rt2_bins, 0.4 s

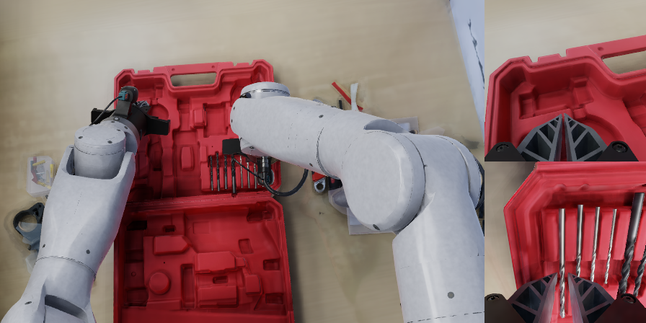R 518 -113 33, 16 -2 -99, 16 99 0, 9. L 664 89 32, 69 -25 -68, -35 -94 0, 2. Camera 110 4 1101, 36 -7 -93, -19 -98 0

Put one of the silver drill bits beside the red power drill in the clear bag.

0 129 129 125 128 128 128 228 128 128 128 128 128 128 250
